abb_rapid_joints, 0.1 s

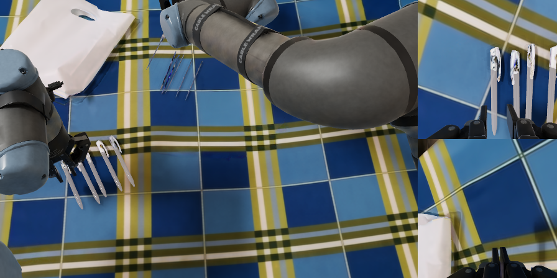R joints -65 -140 -67 -40 110 51, 808 15 53, 20 46 -87, -34 -80 -50, 6. L joints -81 -93 -130 -47 90 -15, 427 238 49, 0 0 -100, 40 -92 0, 25. Camera 2 -2 844, 51 -5 -86, -9 -100 1
T_ROB_R: MoveAbsJ [-65.4,-140.2,-66.9,-39.6,109.9,51.4], vmax, fine, tool0;
T_ROB_R: g_MoveTo 5.6;
T_ROB_L: MoveAbsJ [-80.6,-93.1,-129.8,-47.1,89.9,-14.6], vmax, fine, tool0;
T_ROB_L: g_MoveTo 24.7;

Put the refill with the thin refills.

T_ROB_R: MoveAbsJ [-65.4,-140.2,-67.0,-39.5,109.9,51.4], vmax, fine, tool0;
T_ROB_R: g_MoveTo 0.0;
T_ROB_L: MoveAbsJ [-81.5,-98.1,-122.0,-51.7,87.1,-9.8], vmax, fine, tool0;
T_ROB_L: g_MoveTo 24.4;
